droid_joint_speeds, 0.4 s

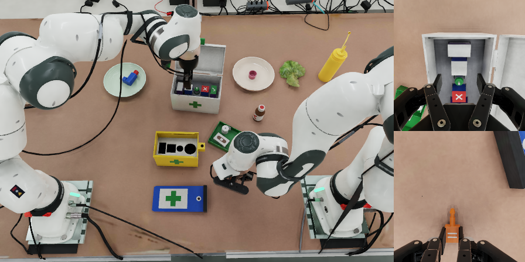R joints 69 10 8 -157 -9 165 -72, 74 -143 17, -1 0 -100, 38 92 -1, 22. L joints -37 31 -12 -95 7 125 -134, 454 24 143, -1 0 -100, 99 -14 -1, 64. Camera -231 7 1070, 44 -1 -90, -3 -100 0

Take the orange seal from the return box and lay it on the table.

[0.00, 0.00, 0.00, 0.00, -0.02, 0.01, 0.02, 0.54, 0.00, 0.00, 0.00, 0.00, 0.00, 0.00, 0.00, 0.28]
